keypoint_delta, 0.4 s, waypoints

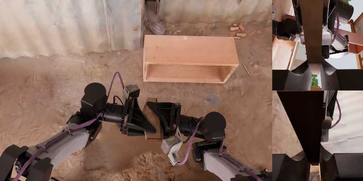R 51 668 261, -97 -4 23, 11 -95 31, 13. L 52 643 181, 99 6 -16, 11 -95 30, 13. Camera 864, 1 90 43, 100 -1 0

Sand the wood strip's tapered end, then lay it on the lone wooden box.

R500502500503489508501513501 L499499500504465510496536486
